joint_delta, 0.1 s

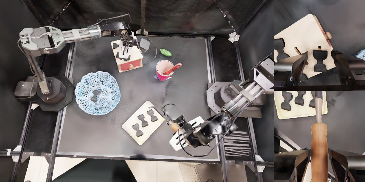R joints 41 4 3 -9 87 92, -214 -175 203, 15 5 -99, 65 -76 5, 29. L joints 26 16 -1 1 71 32, 196 75 131, 1 -3 -100, -99 17 -1, 50. Camera -298 9 964, 33 1 -94, 4 -100 0

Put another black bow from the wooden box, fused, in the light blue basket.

R500500500500500500471 L504512503497503504501
